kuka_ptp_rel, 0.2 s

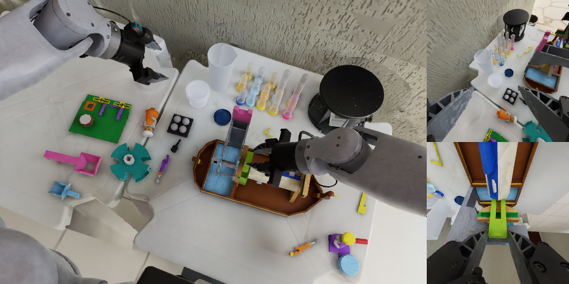R joints 7 -53 -44 -97 -113 1 -26, 372 7 192, -3 71 -71, -100 -4 0, 30. L joints 10 -16 0 -89 -46 25 -43, 499 298 289, 45 -43 -79, -82 -56 -16, 82. Camera 100 12 897, 37 13 -92, 34 -94 0

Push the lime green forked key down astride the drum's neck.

R: PTP_REL {A1 -0.60, A2 -0.34, A3 -0.06, A4 0.61, A5 -0.14, A6 0.38, A7 0.11}
R: GRIP(0.0)
L: GRIP(82.1)
